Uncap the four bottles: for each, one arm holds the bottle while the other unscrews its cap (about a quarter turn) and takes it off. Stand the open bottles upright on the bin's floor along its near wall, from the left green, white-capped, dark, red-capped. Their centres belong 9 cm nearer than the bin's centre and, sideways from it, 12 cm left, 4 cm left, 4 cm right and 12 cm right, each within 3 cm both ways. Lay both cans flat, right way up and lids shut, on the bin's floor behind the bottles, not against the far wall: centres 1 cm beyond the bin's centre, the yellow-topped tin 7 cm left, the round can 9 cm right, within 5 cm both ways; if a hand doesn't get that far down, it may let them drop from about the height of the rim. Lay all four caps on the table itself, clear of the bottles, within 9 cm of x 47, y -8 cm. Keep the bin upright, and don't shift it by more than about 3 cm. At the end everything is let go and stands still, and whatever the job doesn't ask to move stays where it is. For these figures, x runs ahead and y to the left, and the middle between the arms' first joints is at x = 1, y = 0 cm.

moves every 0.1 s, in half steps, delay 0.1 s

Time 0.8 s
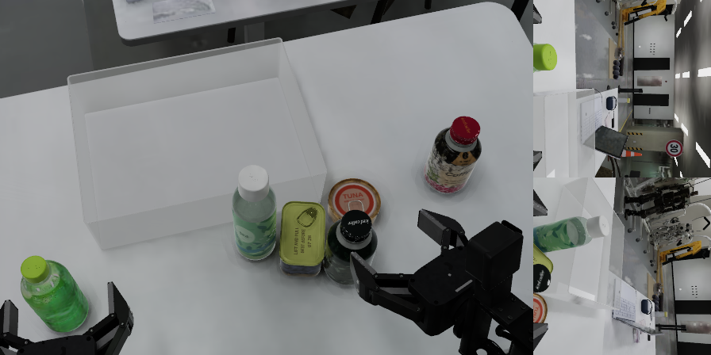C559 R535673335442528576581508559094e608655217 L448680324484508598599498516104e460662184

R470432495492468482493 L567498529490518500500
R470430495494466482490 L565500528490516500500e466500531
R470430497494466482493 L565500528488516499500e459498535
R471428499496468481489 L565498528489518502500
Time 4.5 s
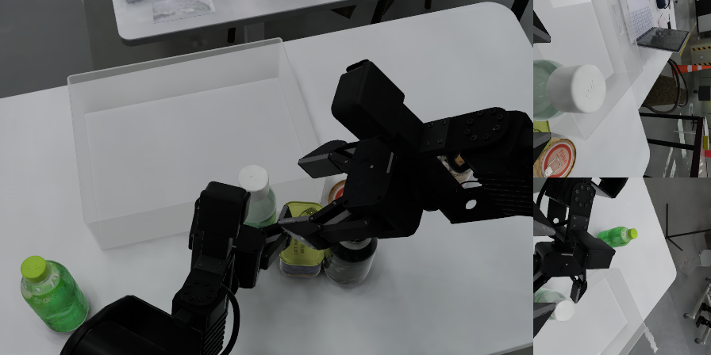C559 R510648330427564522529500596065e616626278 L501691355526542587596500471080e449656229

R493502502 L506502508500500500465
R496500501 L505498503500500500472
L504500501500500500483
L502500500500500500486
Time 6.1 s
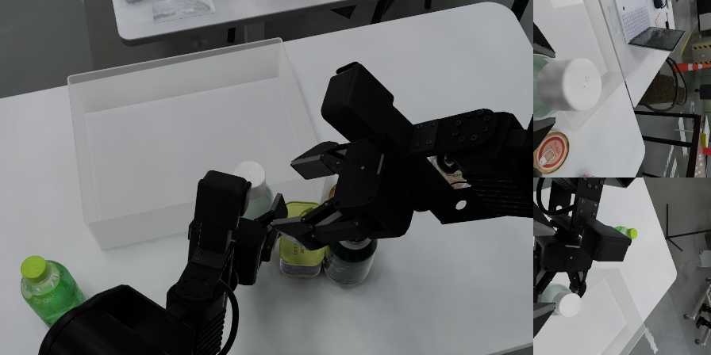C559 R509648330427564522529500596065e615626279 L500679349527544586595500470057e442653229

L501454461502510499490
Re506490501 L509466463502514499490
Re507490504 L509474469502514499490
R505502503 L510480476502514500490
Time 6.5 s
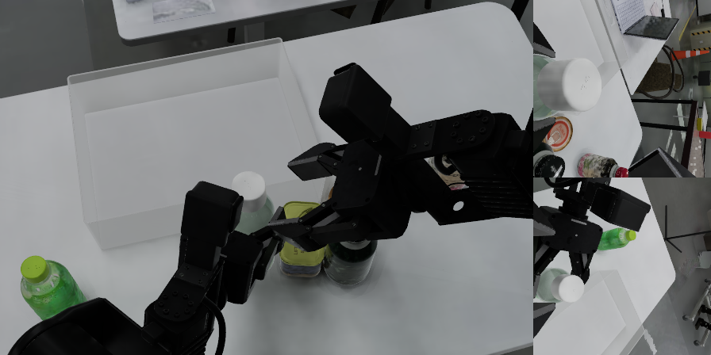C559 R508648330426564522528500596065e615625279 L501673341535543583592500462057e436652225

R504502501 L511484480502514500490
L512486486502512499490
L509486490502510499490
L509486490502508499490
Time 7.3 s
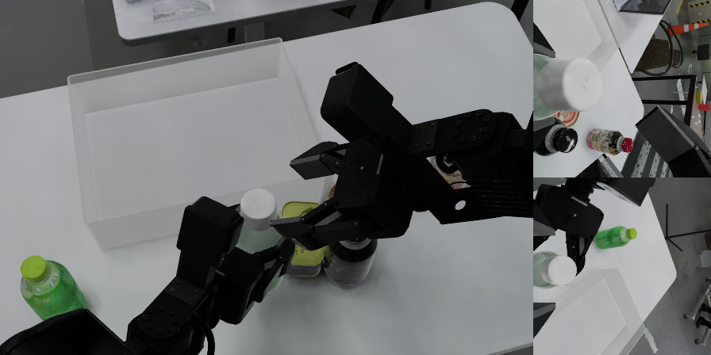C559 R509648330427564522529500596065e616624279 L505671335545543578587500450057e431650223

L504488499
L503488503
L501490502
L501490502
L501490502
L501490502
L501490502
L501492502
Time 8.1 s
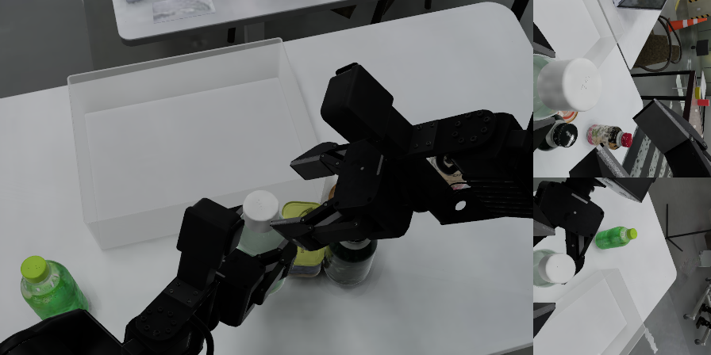C559 R509648330427564522529500596065e616624279 L505671335546543578586500449057e431650223

L500494502
hold
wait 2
R489508503500500500495
R480516505500500500495
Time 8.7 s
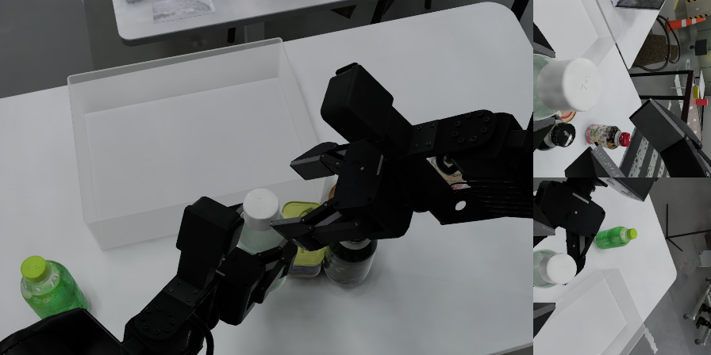C559 R508649330427565522529499596064e615625279 L505670335546542578586500449057e431650223

R463526509500500502491
R454530511500500502493
R468520505498500500495
R481508504500500500495
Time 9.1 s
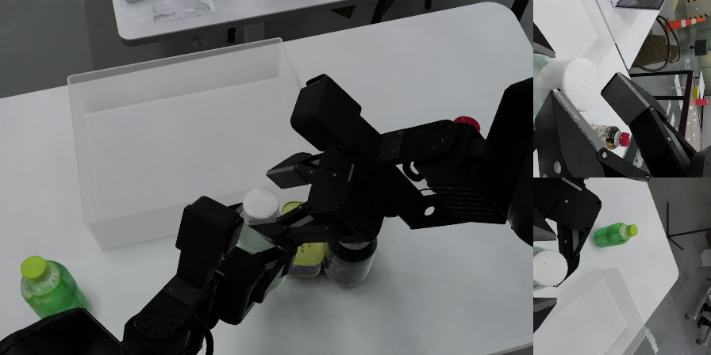C559 R502655332427565522529500596055e611627280 L505670335546542578586500449057e430650223

R486504507
R489504503500500502470
R493500502500500502472
R496498501500500500481
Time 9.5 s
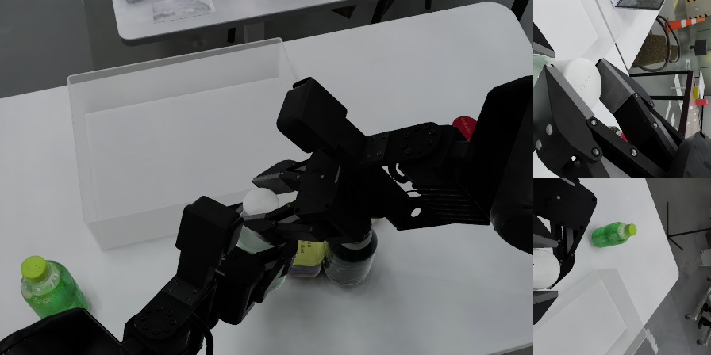C559 R501656333427564522529500596041e609628281 L505670335546542578586500449057e430650223

R498498501500500500487
R498498501500500500487
R498498501500500500487
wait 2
R498500500500490500490 L502500499500510500490
R496500499500482500490 L502500499500518500490
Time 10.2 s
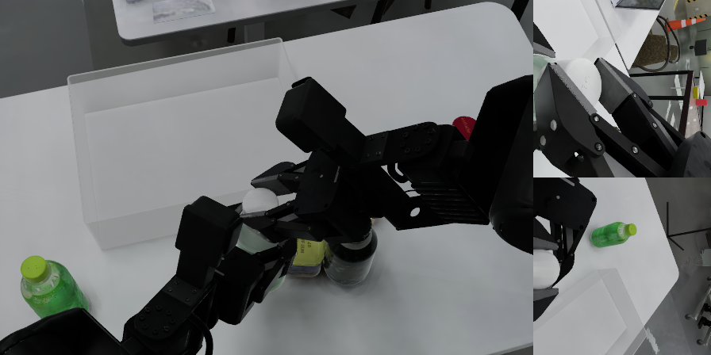C559 R500656333426564520527500596038e609627281 L505670335548542577585500447057e429649224

R499498498502472500490 L505500497500530502490
R500498498502462500490 L507500498500538502490
R500498498500460500490 L507498498500540500490
R500498498500462500490 L505500497500538500490
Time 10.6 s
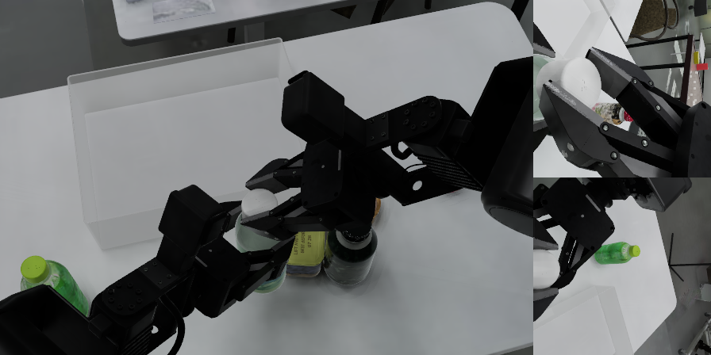C559 R500656332423564501502500600038e611622284 L506670334566543562568499427057e424644228

R499498498500462500490 L502500499502538500490
R499498498500460500490 L502500499502538500490
R496498499502460500490 L500500500500538502490
R496500501502462500490 L500500502500538502490
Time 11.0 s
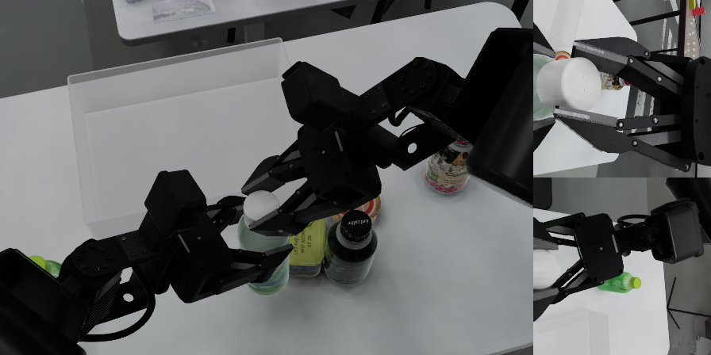C559 R501656331425564481476501597038e608618288 L507670333580542543547499412057e422639233

R498500501500462500490 L501500502502538500490
R498500500500462498490 L501502502502538500490
R498502501502470499490 L501500504500528500490
R498502501502478500490 L501498506500520500490
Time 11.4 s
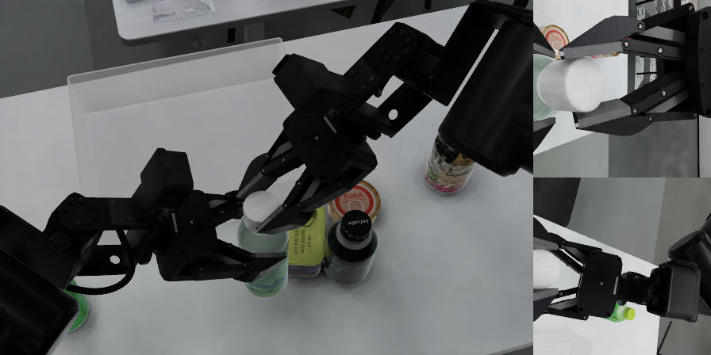C559 R501655330434564460448500586038e601616292 L507670332589542517519499402057e425635241

R498490500500488500490 L501498504500512500490
R498480501 L501496504
R498474500 L501498504
R497476497
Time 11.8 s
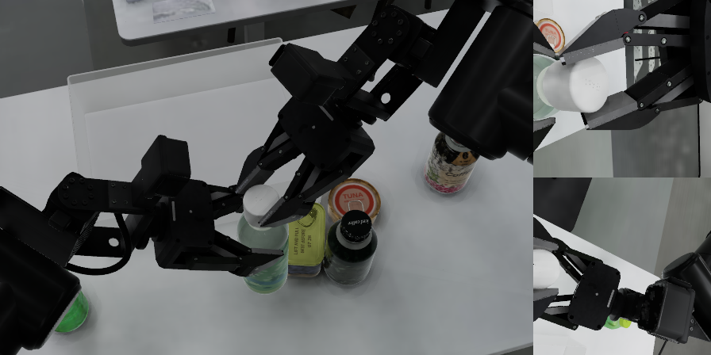C559 R501652331436564457444500583038e598615293 L507670332590542512513500401057e427634245

R497484495
R499486496
R499484496
R499482496
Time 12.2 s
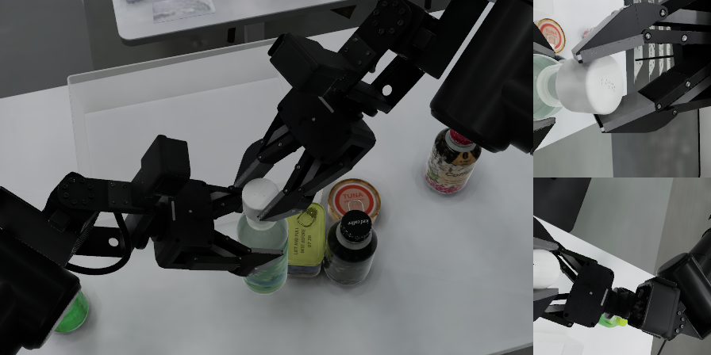C559 R501650331436564458444500583038e598614294 L507670332590542512514500401057e427634245

R499482496
R500486500
R500490502
R500494500
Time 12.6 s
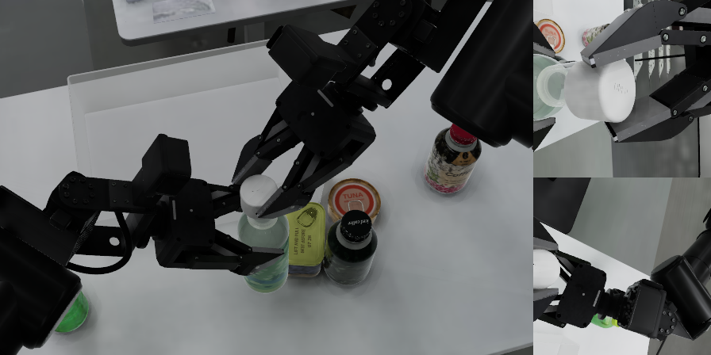C559 R501647330436564457444500583038e599613294 L507670333590542512514500401057e427634245

hold
hold
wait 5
R507500506 L495500503500494500490
R512498509 L490498508500490500490
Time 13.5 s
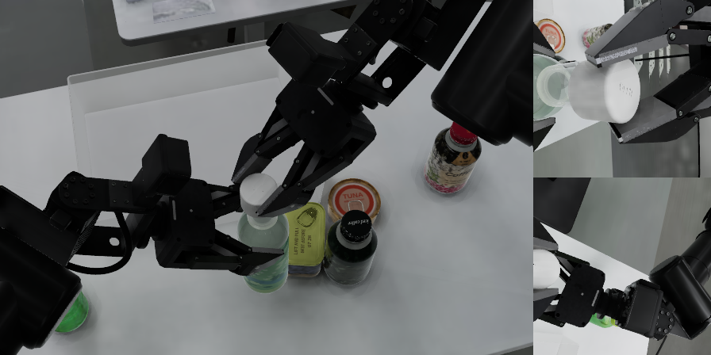C559 R501647330437564457443500582038e599613294 L507670333590542514516500401057e426634244

R526498521 L481494518500480500490
R539496528 L474490529502472500490
R546504530 L467488533502466500490
R549510526500504498490 L464488537500462500490
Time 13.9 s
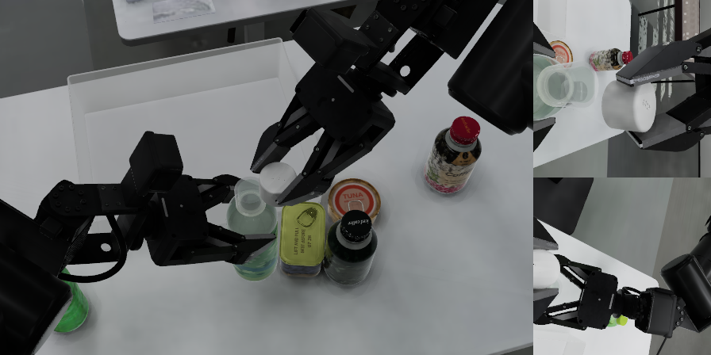C559 R507646334436564456443500582038e601612293 L502669339585543532535500406057e424635241

R544530513500508498490 L464488537500462498490
R539544501500508500490 L464488537500464498490
R532558487498508500490 L462488536500462500490
R529564480498510500490 L464486539502462500490
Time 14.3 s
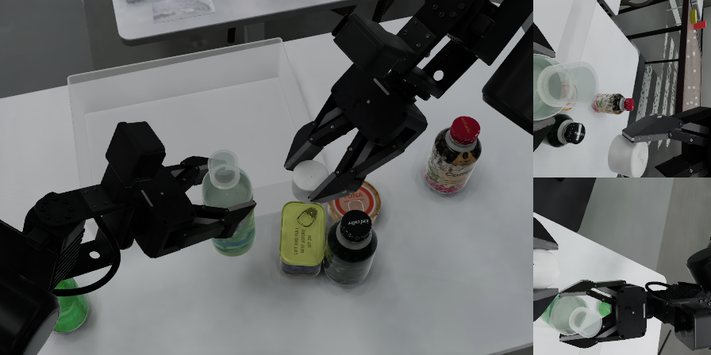C559 R515653336434564461448499585038e607614290 L494667348572543555561499420057e423637237

R528568476498510500490 L466484537502462499490
R529568474498510500490 L466486537500462498490
R529568474499510498490 L471484536500464498490
R529568474499510498490 L470484538502462499490
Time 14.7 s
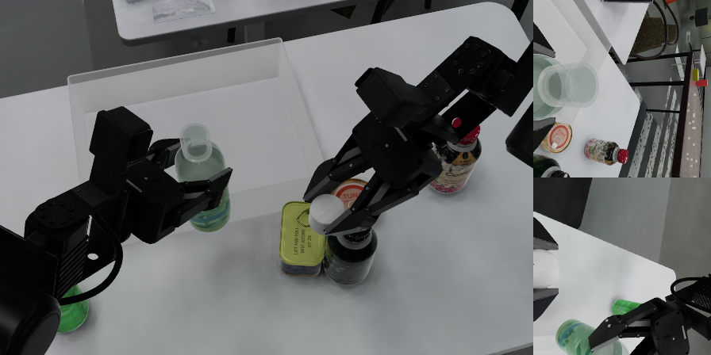C559 R519664332432564465454499589038e613617285 L487666355556543571579500438057e425639236

R529568474498510500490 L470484538502462499490
R529570472498510500490 L470486538500462498490
R529570472499510498490 L468484540500462498490e548524514
R529568472499508498490 L468484540502462499490e552522517
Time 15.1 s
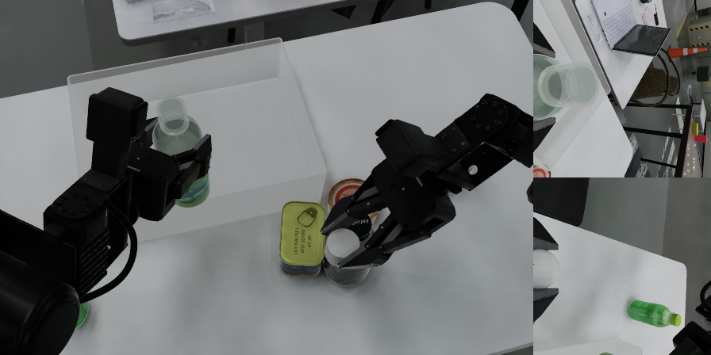C559 R525678328429564471462499592038e619621279 L478664364530543585594500467057e432643238

R527568474498508500490 L466488537502462499490
R527570474498510500490 L466492537500464500490
R514570475499508498490 L474508531500472500490
R504568476499506498490 L482518524502478499490
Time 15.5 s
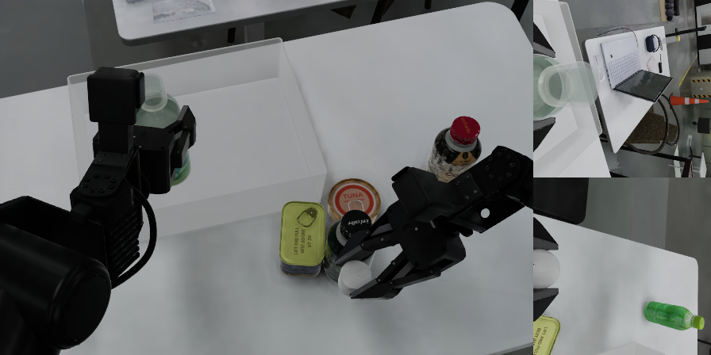C559 R529690324427565476468499595038e621625275 L472663371507543590600500492057e441646241

R480562479e478538489 L489540512502488499490
R468562478e467544492 L498560501e501506494
R458560477 L499574496e496504491
R460560480 L497576495
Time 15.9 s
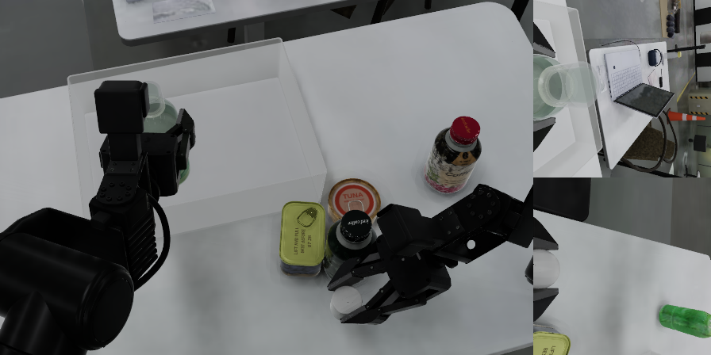C559 R526700321427565477469499595038e618630273 L471672373503542591600499497057e444647241

R463560483 L497570497
R467560484 L501566496
R477550486 L505552497
R484540488 L504540499
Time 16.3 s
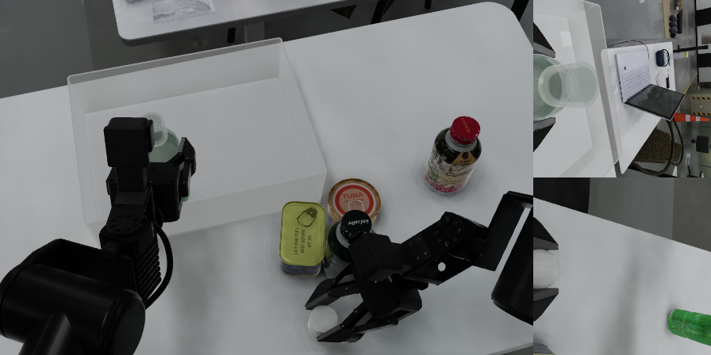C559 R519712319427565477469499595038e610636273 L470687372503542591600499497057e445649240

R491526494 L502522500e496494507
R495516495 L502510500e490492508
R497508495500500500516 L497498503501500504514
R497506495498500500516 L498498501500498502509
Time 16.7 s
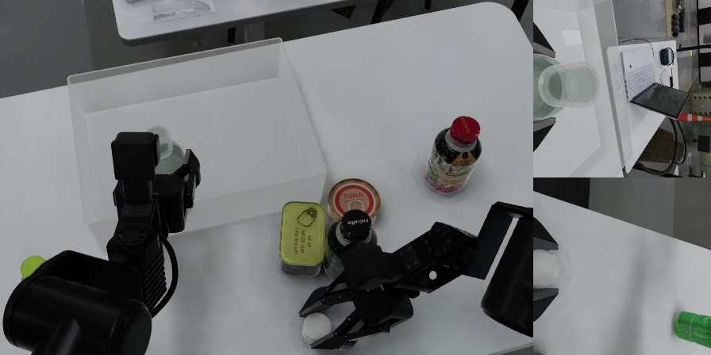C559 R519715319427564477469499595039e607638273 L470691372503542590600499497058e445648240

R497504495498498500512 L498498501500500502506
R497504495
R497502497
R497502497
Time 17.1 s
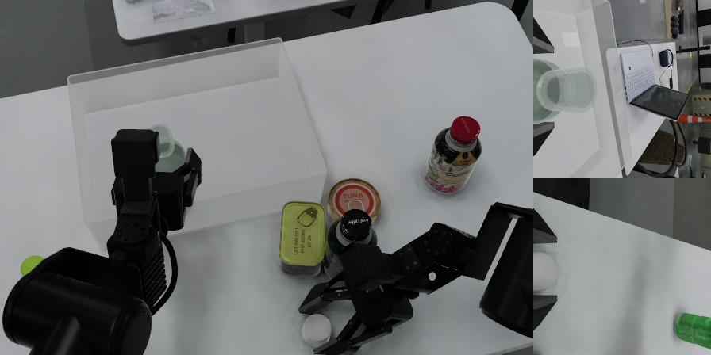C559 R519716318427565476469500595052e607638273 L470690372502543590600500498065e445648240

hold
hold
hold
R502492500 L499494496
R506484501 L498486491
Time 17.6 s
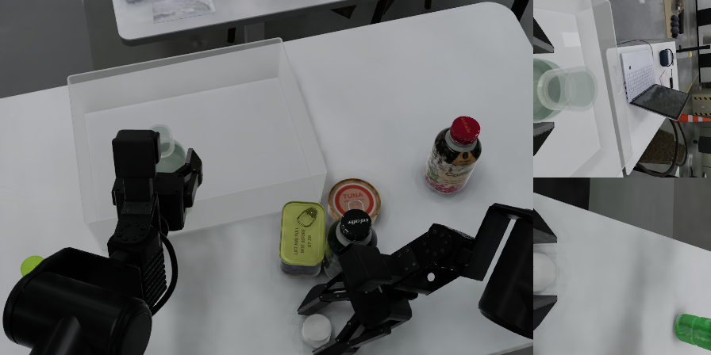C559 R518716318427564476468500595052e607638273 L470690372502543590600500497065e445648240

R516472502500506502500 L499476479
R526462504500510502500 L497468468
R536462496500518502507 L498462456
R539464491500526502507 L496460448
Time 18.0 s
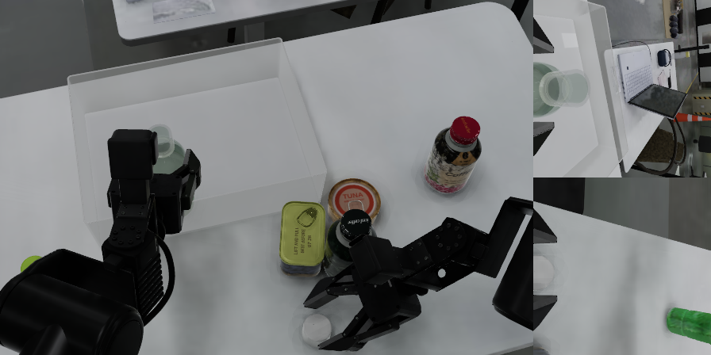C559 R520709318425563480474500596053e613635271 L470684367502543590600501497065e441649236

R548472481500532502510 L500464449500504498500e456498462
R549478477499536504507 L503468453500508498500
R549484477497536503510 L507476463498518501500
R545484482497536503507 L515480471496526501500
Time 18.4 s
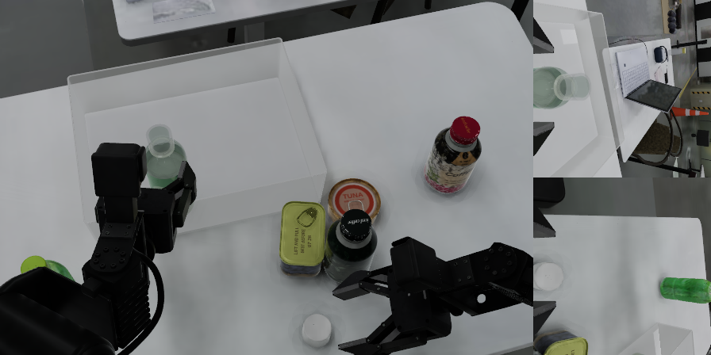C559 R528702316420559502502499600065e628628263 L472676357510543590599500490065e431647230

R537484499499536504510 L512478482496532501500
R533486510499536504508 L517478488496536501500
R525488525499538504511 L515478489495536503500
R521488534499538504508 L517478490495536503500
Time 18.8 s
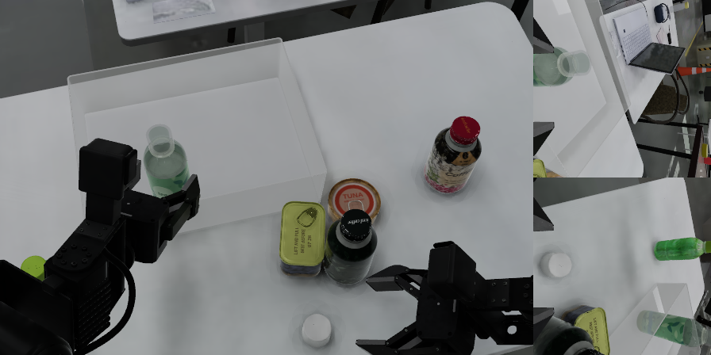C559 R533698319420556522526499597075e635624257 L475673353529546584595499467065e424643230

R515488539501536504510e505508481 L516478492497536503500
R515486541501536504507e500512482 L514480491497534503500
R504494517499522504500 L505488497497518503500
R503496513500518502507 L502490499499516504500
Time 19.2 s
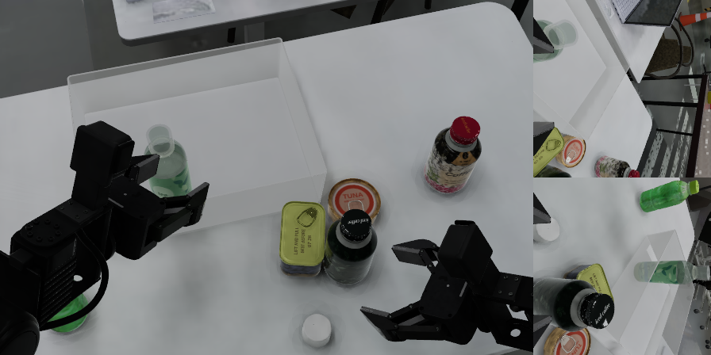C559 R537695328427553543551499586086e636625254 L479669351549549572583500444065e419635233

R506492524501524502507 L510490492497524503500
R505490524501522504505 L507488496499522504500
R500496510499512504500 L501490502500510502500
R500498508500510502505 L502496500500508500500
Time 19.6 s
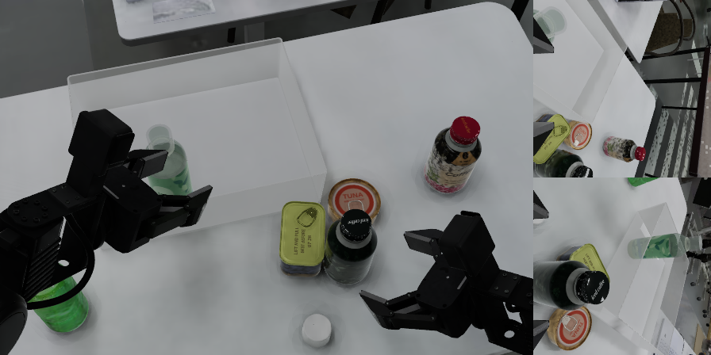C559 R538693333433552553562499578092e635626253 L482667349557551564575500433065e417632235

R503496511500512502505 L505496497498512500500
R502496511500510502500 L503496497500512502500
R502496511502510500500 L502492499500510502500
R500496508502510500500 L502494499500508502500
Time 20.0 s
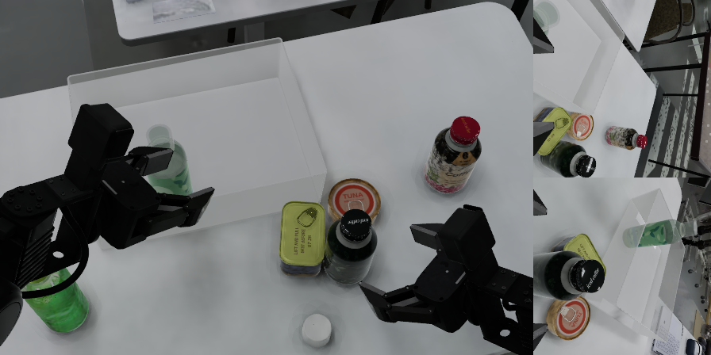C559 R539692336438551560569499572096e635627253 L483666348563552558568499427065e417630237

R501498506500508502500 L502496500500508502500
R502498507500508502500 L502496499500508502500
R501500504500506502500
hold
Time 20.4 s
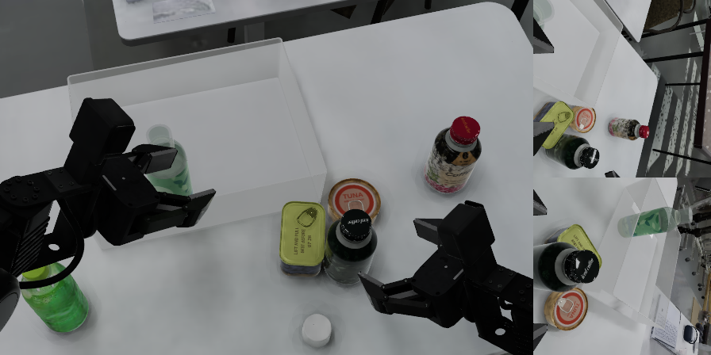C559 R539692337440550563572499569096e634628253 L484665348565553555564500424065e416629238

hold
hold
hold
R496506507 L502500499500504500500
R488510514 L507500498498508500500
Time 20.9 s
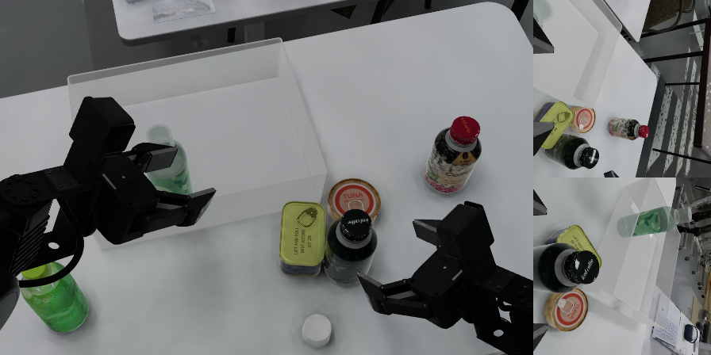C559 R539692338441550563573500568096e633630253 L484665348566553554563500423065e416628239

R473518524500500498496 L514496495498518501500
R463526532 L523492491499526504500
R459524535500500502495 L530490489499530504500
R461522534 L534490488499534504500
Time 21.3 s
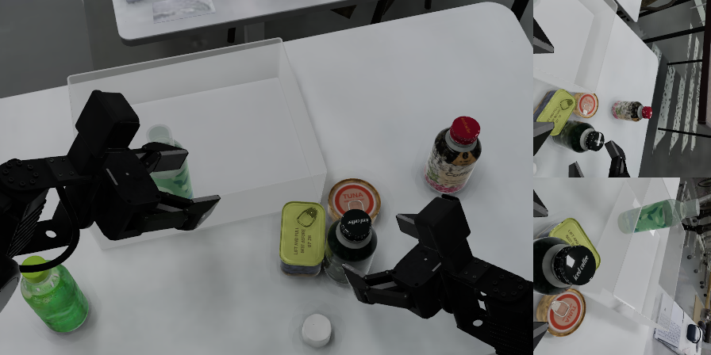C559 R533697343441550563573500568093e627635255 L487665345573555541549500413065e418625243

R474514522500498500483 L534490488499536506500
R483506512500498500484 L534490488499538506500
R492502508502500500464 L536488488499538504500
R495502503500500500472 L534490488499536504500
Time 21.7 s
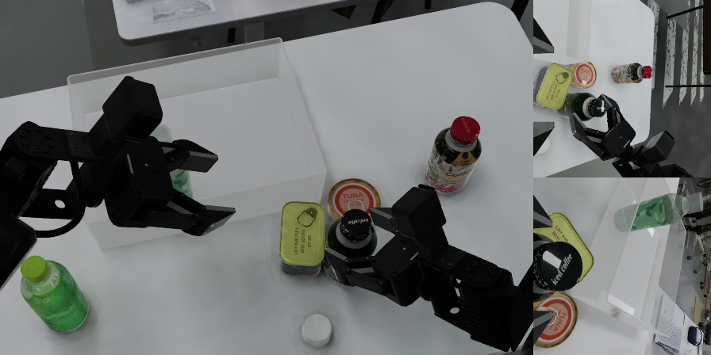C559 R530699347441550563573500568074e622638258 L493663342579558521526500403065e421622249

R498500500500500500483 L534490488501536506500
R500500500500500500487 L534490488501536506500
R500492500500498500487 L536488488501536504500
R500486498500498500487 L534490488501536504500
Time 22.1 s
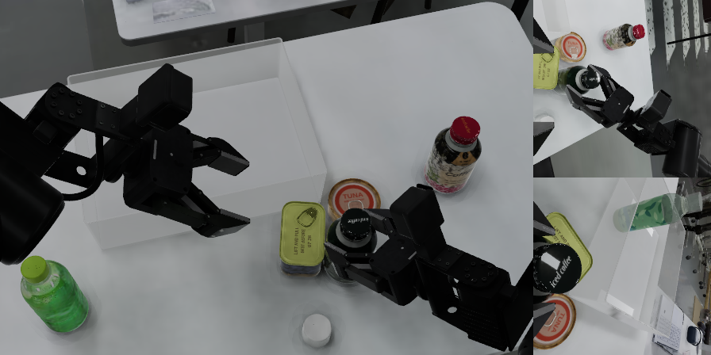C559 R530699347441550563573500568065e622638258 L499661339579561499499500400065e428618257

R504470499500494498490 L531492489501532504500
R506454501502488500490 L529492493501528504500
R511444505504478501490 L520494495501520504500
R518444502504470499490 L515496497501512502500
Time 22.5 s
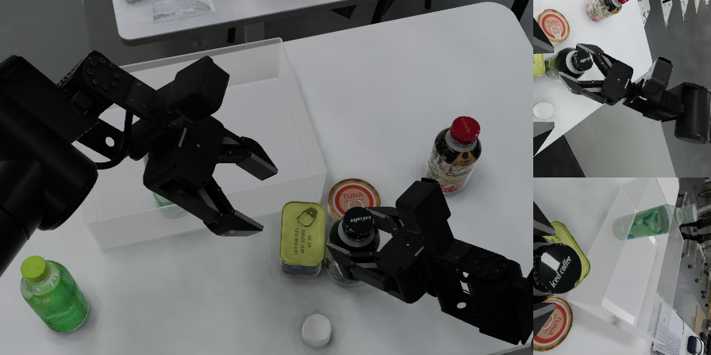C559 R530694345434551556566502575065e626634259 L505660336574564481475500403065e437615264

R524446504504466499490 L508498500
R526446504504464499490 L506500499
R517454504504464499490
R510460502504464499490
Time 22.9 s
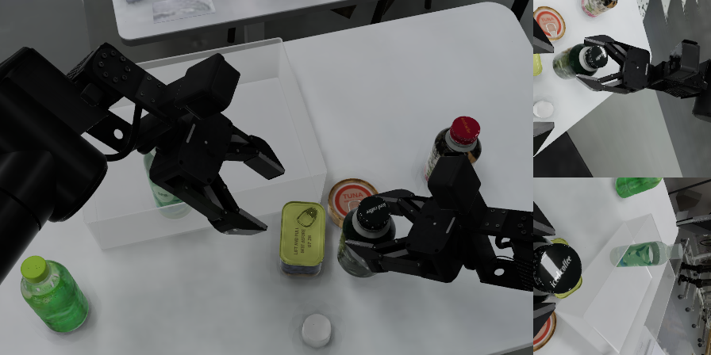C559 R533685343422550536543501590065e630627262 L506660336574565479473500404065e439615265

R490470498502464500490
R476476496502464500490
R459480492504464501490
R452482493504464501490
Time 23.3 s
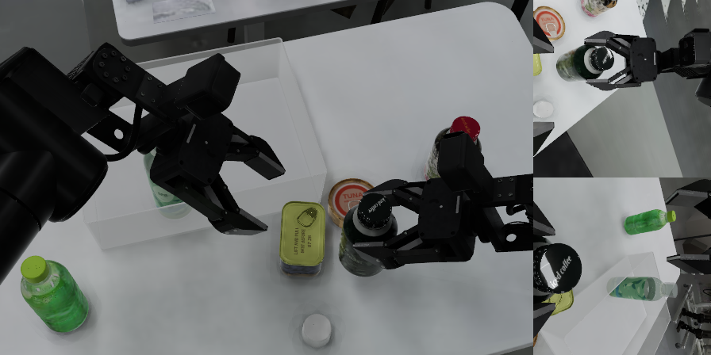C559 R531682340416551517520501598065e628625266 L506660336574565479473500404065e439615265

R449482490501462502490
R449482492503462503490
R449484492503462503490
R449484490501462502490
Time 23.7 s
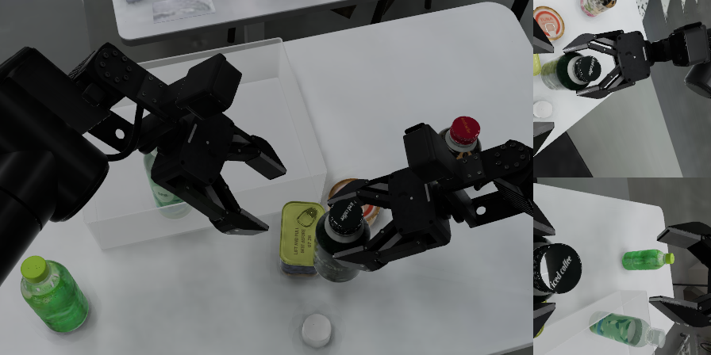C559 R522681337414551493492501600065e619628273 L506660336574564479473500404065e439615265

R453484491501466502490
R458484494501472502490
R466486496501478502490
R477488501501488502490e470508511
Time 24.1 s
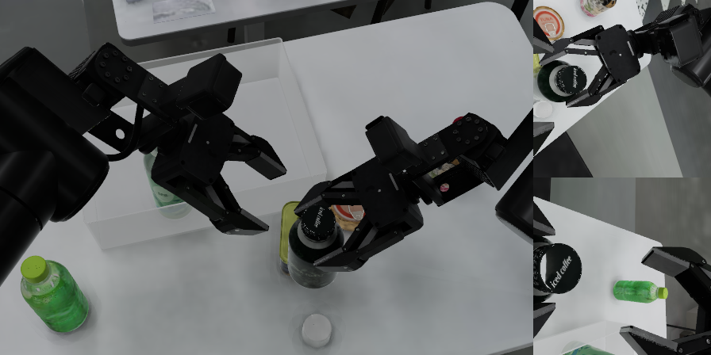C559 R514680334418550471468501595065e608630280 L506660336574564479473500404065e439615265

R482490500502490500490
R484492496501488502490
R483492496501486502490
R482492498502488500490
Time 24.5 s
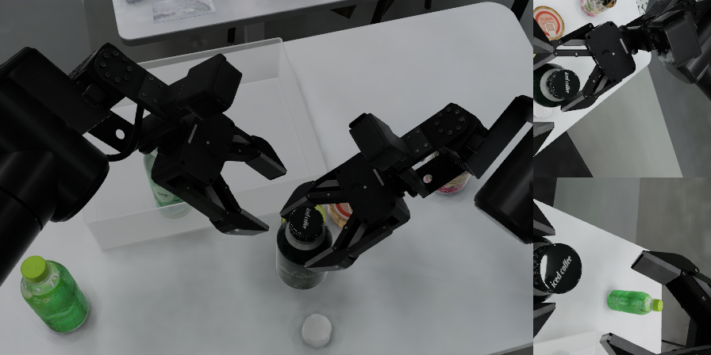C559 R512680333420550466461501592065e603631282 L506660336574564479473500404065e439615265

R484492498502490500490
R486492499500490500490
R488492499500490500490 Le497490503
R489492502501494502490 Le497490503
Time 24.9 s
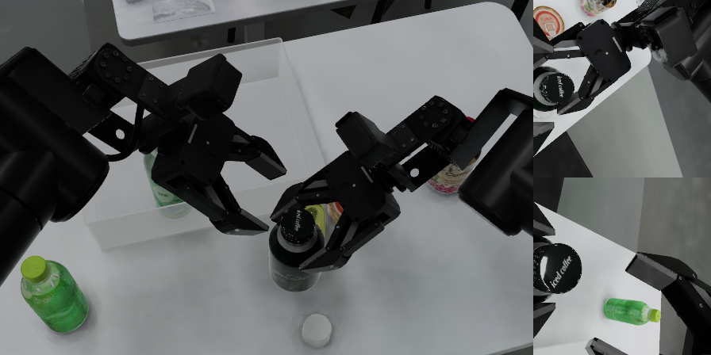C559 R509679332423550460454501589065e599631284 L507660336574564479473500404065e439615265

R493494502 L493498502
R498494501 L493496504
R498494501 L493496502
R498494501 L495498503
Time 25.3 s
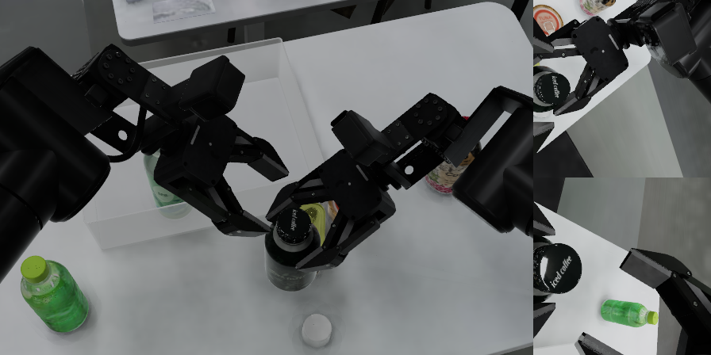C559 R509679332424550459453501588065e597631285 L507660335573565479473500404065e439614265

R498494501
R498494501
R498494501
R500496502
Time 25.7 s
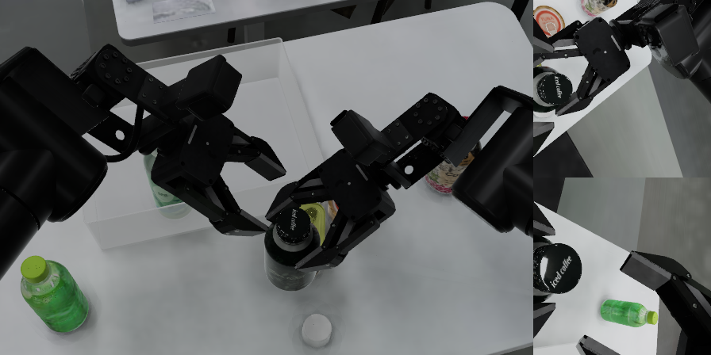C559 R508679332424550459453501588065e597631285 L506660336573565479473500404065e439614265

hold
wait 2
L511508497500500500494
L520516493500500500494
L534530486498502500490
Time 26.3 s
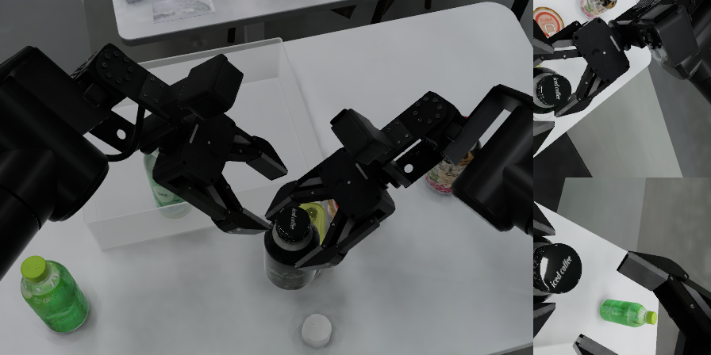C559 R508679332424550459453500588065e597631285 L508661336574564480473500404061e440614265

L539538485498502500492
L528528488500500500495
L514518493500500500495
L510516494
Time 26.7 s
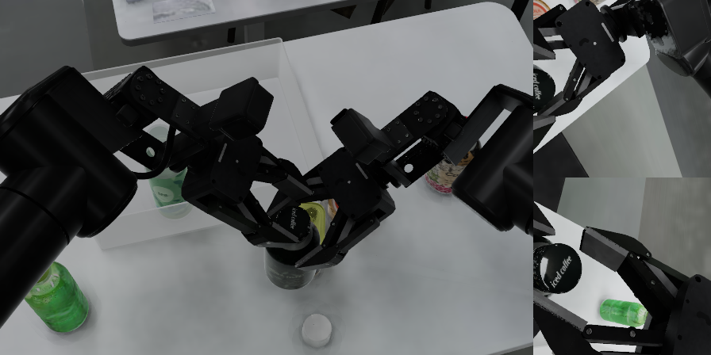C559 R508679332424550459453500588065e597631285 L513665334574564479472500404053e442616265

L507514496500500502470
L503508497500500502472
L500502498500500500482
L500502498500500500486
